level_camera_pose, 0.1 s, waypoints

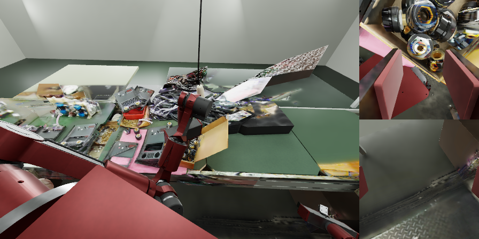R 638 787 255, 31 71 63, 89 2 -46, 92. L 21 565 455, 1 100 9, 90 -5 43, 34. Base. Head 29 40. Camera 704, 1 65 76, 100 -1 0
R659697314531571563589502454092 L505641364501600509590495543034 B500500500 E500500

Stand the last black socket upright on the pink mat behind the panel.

L506647364501600501590498543032 E498498
